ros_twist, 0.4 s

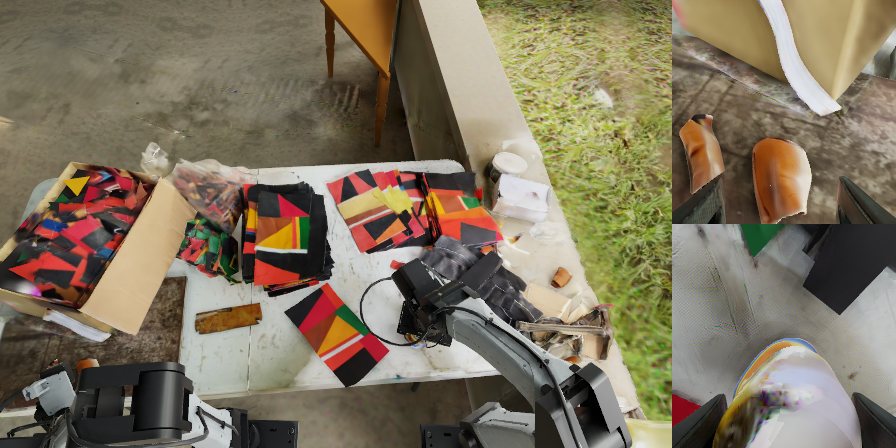R 218 -133 81, 24 -6 -97, -25 -97 0, 60. L 93 564 80, 81 38 -44, 43 -90 1, 55. Camera -122 45 970, 56 1 -83, 2 -100 0

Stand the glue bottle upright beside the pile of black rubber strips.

right_twist: {linear: {x: 0.001, y: -0.001, z: -0.003}, angular: {x: -0.01, y: 0.01, z: -0.01}}
right_gripper: {position: 0.053}
left_twist: {linear: {x: 0.000, y: 0.000, z: 0.000}, angular: {x: 0.00, y: 0.00, z: 0.00}}
left_gripper: {position: 0.055}
